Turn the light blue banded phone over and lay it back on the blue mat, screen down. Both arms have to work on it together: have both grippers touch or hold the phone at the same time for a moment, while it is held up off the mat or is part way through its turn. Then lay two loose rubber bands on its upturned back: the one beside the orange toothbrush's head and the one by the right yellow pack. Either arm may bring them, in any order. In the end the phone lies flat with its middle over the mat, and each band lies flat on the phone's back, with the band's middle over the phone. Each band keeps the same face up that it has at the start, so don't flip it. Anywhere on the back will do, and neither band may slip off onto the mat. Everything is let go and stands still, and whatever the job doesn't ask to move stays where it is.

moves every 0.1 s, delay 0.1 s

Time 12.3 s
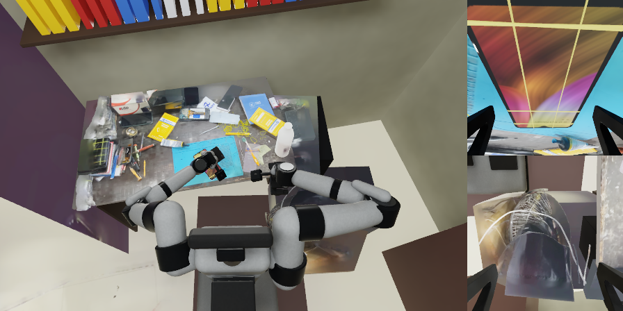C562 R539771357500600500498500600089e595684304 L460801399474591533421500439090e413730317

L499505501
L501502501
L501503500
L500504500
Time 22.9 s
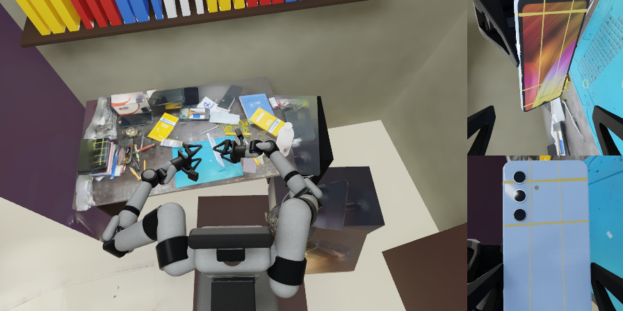C562 R474778399408536513537592508076e561735328 L456773397576526560484596478089e398734292

R505499504513493484490 L487497496499499508500
R504502504512494484490 L486498496499499508500
R503505503512494484490 L485497497500499508500
R502509502512493484490 L485497498500499508500
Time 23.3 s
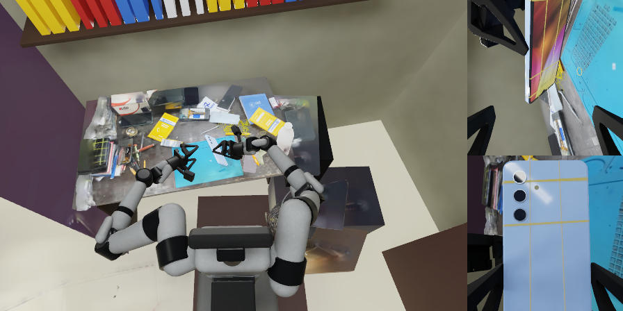C562 R475780399416554511555580526076e561731330 L451770395573534560474594478089e395729289

R502511503512493484490 L486497497499499508500
R502513504512494484490 L486497497499499508500
R499514504513494484490e495488507 L486496497499500508500
R499515504513494484490e494489507 L488498498499500506500
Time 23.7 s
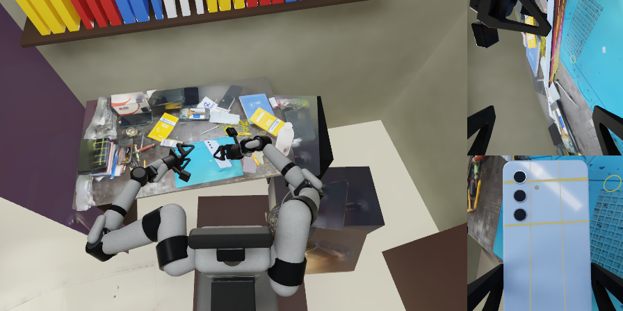C562 R476789398431571513568557545076e559728333 L446768394568542560464591478089e391723288

R501515506513494484490 L490498499499499505500
R502516507513495485490 L494499499499499503500
R501517506512494485490 L496499499
R500516504512494484490 L497501500
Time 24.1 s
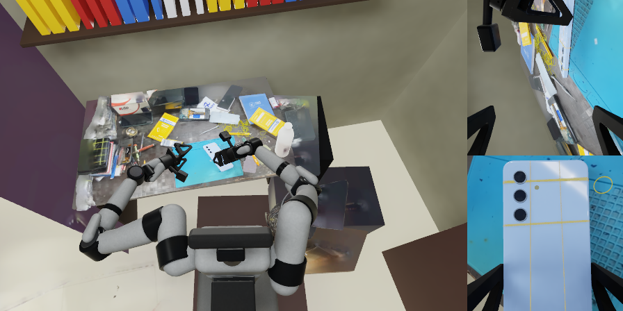C562 R477796398444581519573537557076e557726334 L444768393567544560461589477089e390720288

R501513506513494484490 L498500500
R500508507513494485490
R499506507513494485490
R500503506511495488490
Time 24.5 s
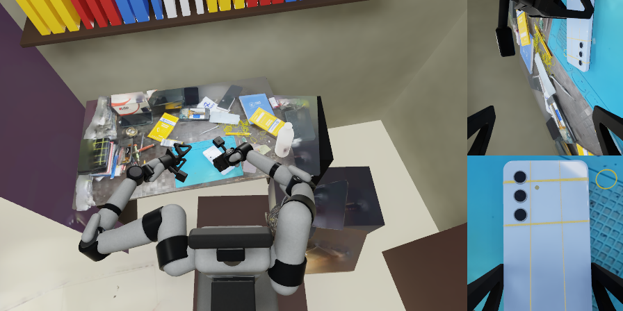C562 R477802399461587528573511568076e552726335 L444768393567545560461589477089e390719288

R500500505508496491490
R501499505505498495490
R501499506503500498490
R502500505
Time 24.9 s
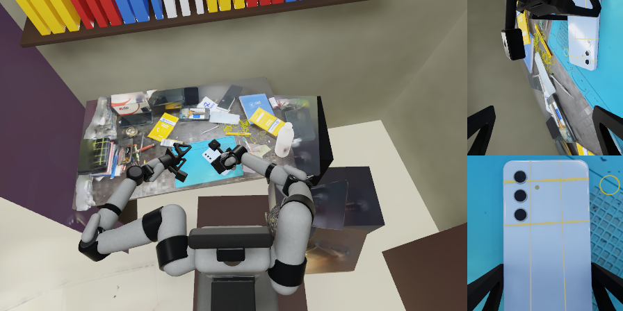C562 R477803399466588532571502571076e550725336 L444768393567545560461589477089e390719288

R502501504
R502502504
R502502503e499507497
R502502503501500499515e499507497
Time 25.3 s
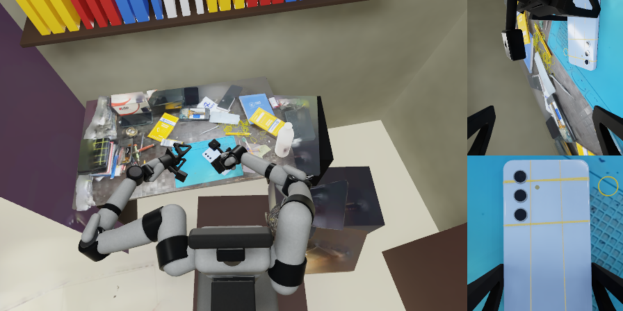C562 R477803400466588534571500571076e550726336 L444768393566545560461589477089e390719288

R501502501500500499515
R500501500500500500514
hold
R502502500
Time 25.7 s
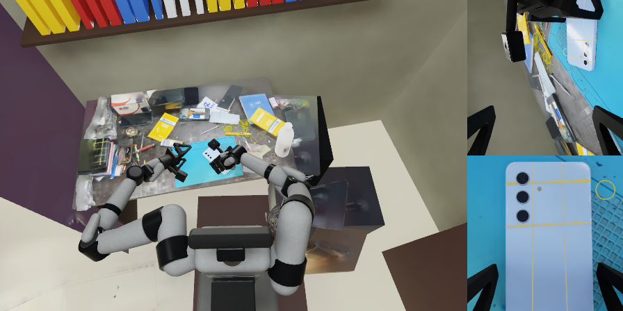C562 R477803400466588534571500571089e549727336 L444768393566545560461589477089e390719288

R501502500
R500500501
R500494501
R500487500
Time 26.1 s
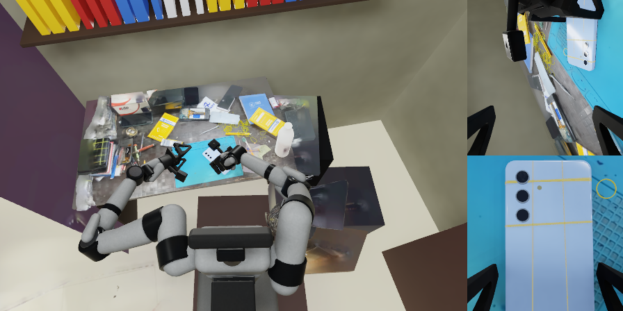C562 R476802400466588533571501571089e550727336 L444768393566545560461589477089e390719288

R501482500500500499460
R503481503501500499460
R502482504502500499460
R504486503501501499466e504502499
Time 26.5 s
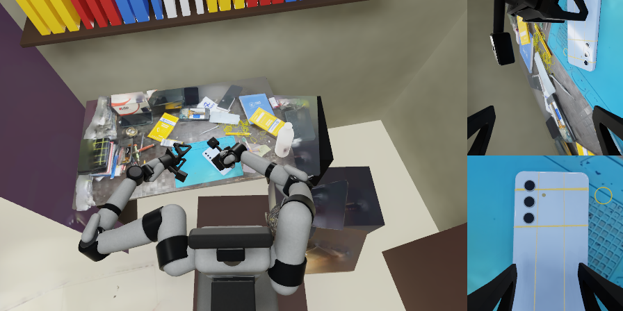C562 R476797400465588533570501571039e551726336 L444768393566545560461589477089e390719288

R503489502501501499482e502505498
R502493501501501499494
R503498498
R503497499
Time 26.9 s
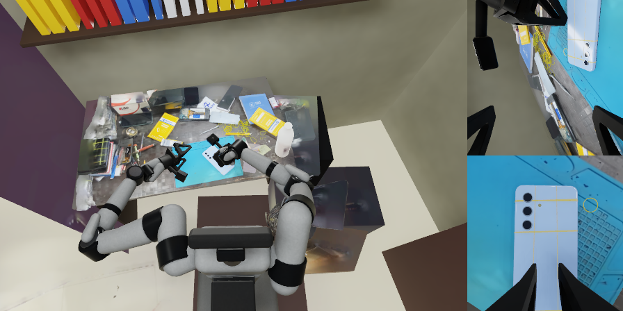C562 R476793401466588534571500571019e552726336 L444768393566545560461589477089e390719288

R502495500
R502494500
R503494501e501507497
R502495502e500508497
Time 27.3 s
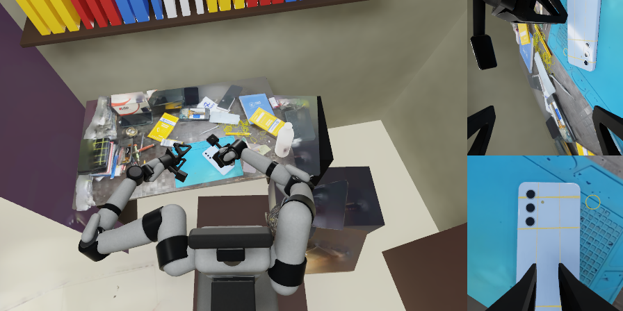C562 R477791400466588533571500571019e552727335 L444768393566545560461589477089e390719288

hold
R500504496
R500501498
hold
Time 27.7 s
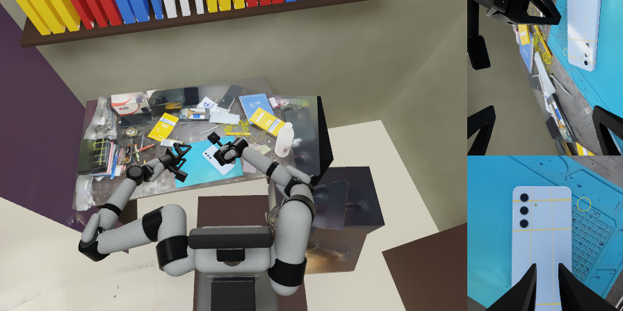C562 R477790401466588534571500570019e552728335 L444768393566545560461589477089e390719288

hold
hold
hold
hold
R499498503501500500500e499500500
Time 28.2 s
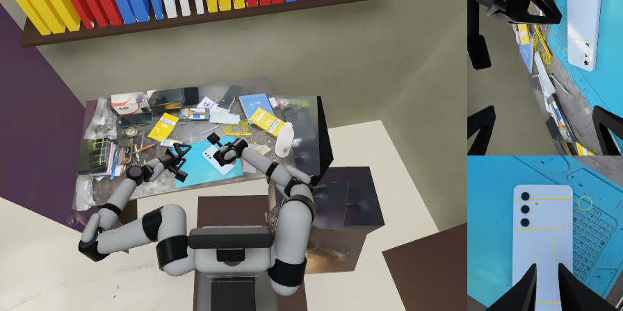C562 R477790401467588534571500570019e552728335 L444768393566545560461589477089e390719288

R496493512503502502500e496503500
R491484524506504505500e491507500
R489476536509507508500e486511500
R490472544511509509500e482513499
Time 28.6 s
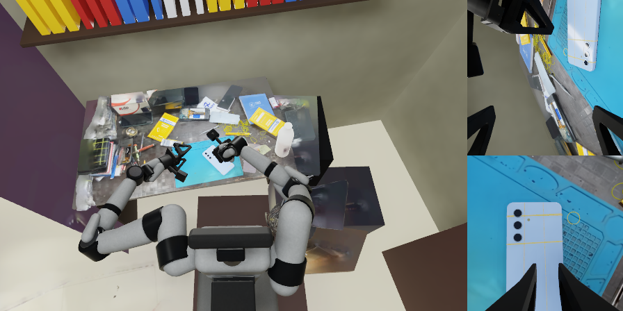C562 R476785409466583544575496566019e549731335 L444768393566545560461589477089e390719288

R495472548511511510500e478515498
R504472550511514510500e475517497
R516475550510517510500e474517496
R527484546508519509500e473517494
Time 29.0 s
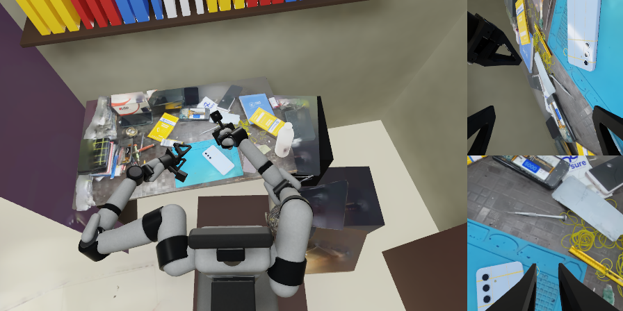C562 R479772431468570564587495548019e540736334 L444768393566545560461589477089e390719288

R539495539505520507500e472516493
R547508530502521506500e472515492
R552521520500521505500e473514491
R553533508497520504500e475512490
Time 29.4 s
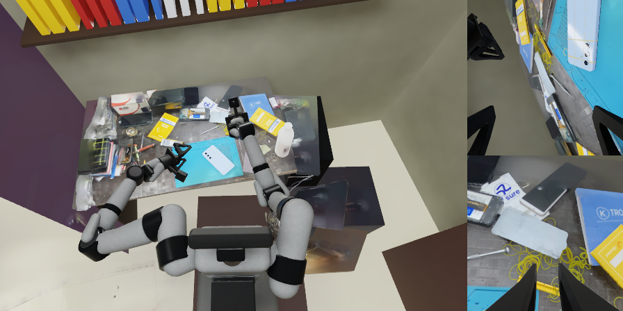C562 R504774446490564576599498515019e529742331 L444768393566545560461589477089e390719288

R550542497494518503500e477510490
R544545489492516503500e478508491
R536544484492513502500e481506492
R526539483493510502500e484504493
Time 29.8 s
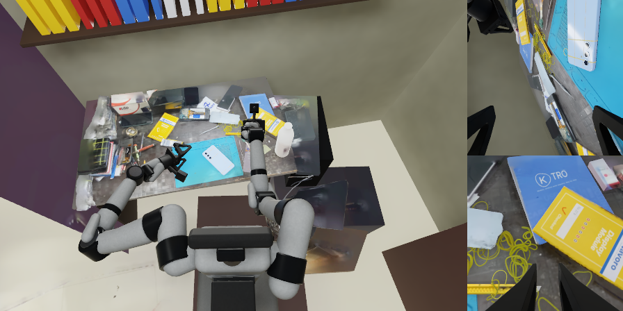C562 R522788443506571571600499493019e522745328 L444768393566545560461589477089e390719288

R516532485494507502500e488503495
R507520490497504502500e493502497
R499508497e497501498
R497503500
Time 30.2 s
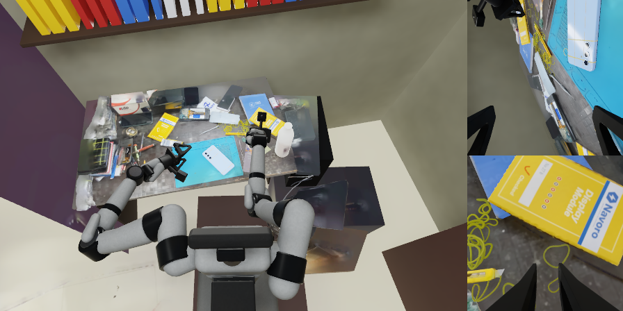C562 R527797438510575566599499486019e519746326 L444768393566545560461589477089e390719288

R498500501
hold
R498501501
hold
hold
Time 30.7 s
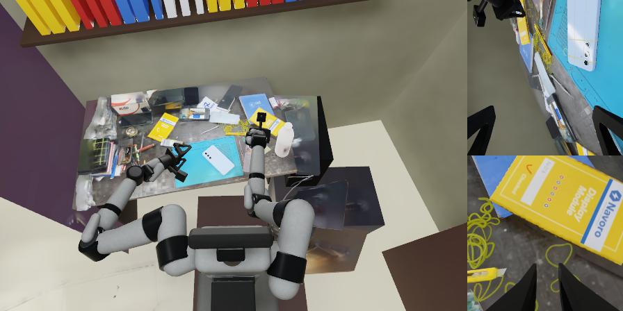C562 R527797438510574566599499486019e518746326 L444768393566545560461589477089e390719288

hold
hold
R501502503
R502503506
R502503507
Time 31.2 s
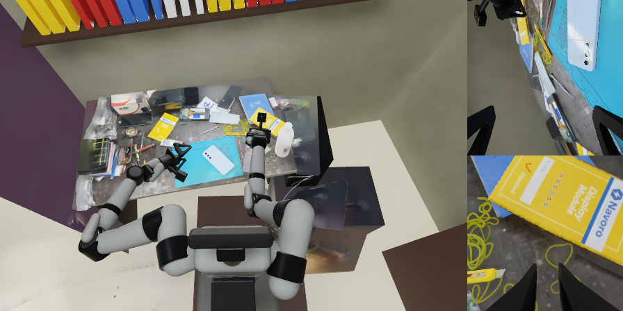C562 R527800438509575565599500486019e519746327 L444768393566545560461589477089e390719288

R501498509
R501499508
R502501506
R502501505
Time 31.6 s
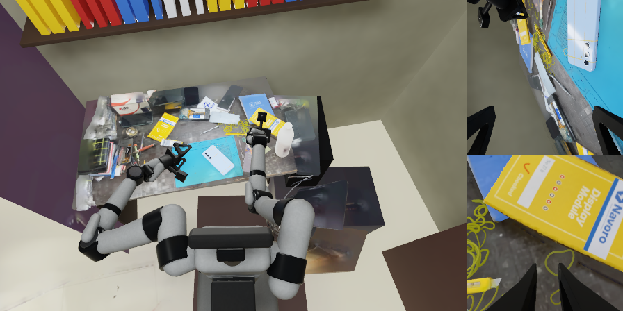C562 R527801441509575566599500486019e519743329 L444768393566545560461589477089e390719288

R501500505
R501501504e497494504
R501501502e496496503
R499498501
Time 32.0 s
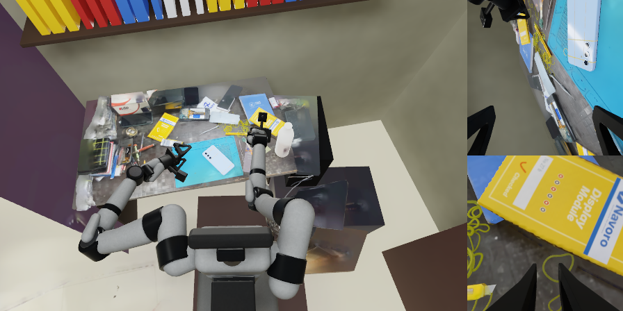C562 R529802441510575566599500485019e519742330 L444768393566545560461589477089e390719288

R497497502
R498498502
R499497502
R499497502
R500498501
hold
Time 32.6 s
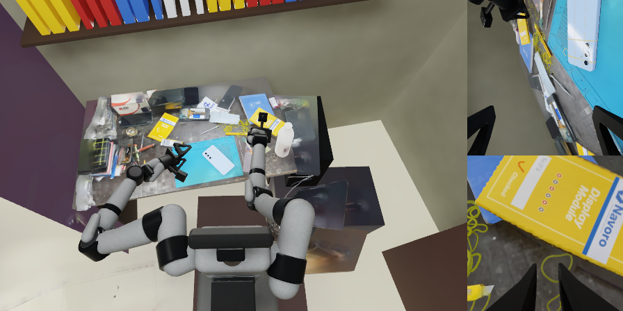C562 R528802442510575566599500486019e519741331 L444768393566545560461589477089e390719288

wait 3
R499501503
R499503505
R501504505
R502504503
